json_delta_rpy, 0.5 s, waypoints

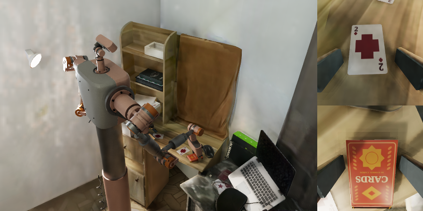R 522 -268 18, 23 -6 -97, -24 -97 0, 78. L 415 103 17, 47 -49 -74, -73 -68 -1, 74. Camera -549 -1267 1438, 49 67 -56, 81 -59 0

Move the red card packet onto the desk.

{"right": {"position": {"x": 0.0, "y": 0.0, "z": -0.3}, "grip": 0.71}, "left": {"position": {"x": 1.0, "y": -0.9, "z": -2.5}, "rotation": {"roll": -0.3, "pitch": 0.6, "yaw": 0.7}, "grip": 0.63}}
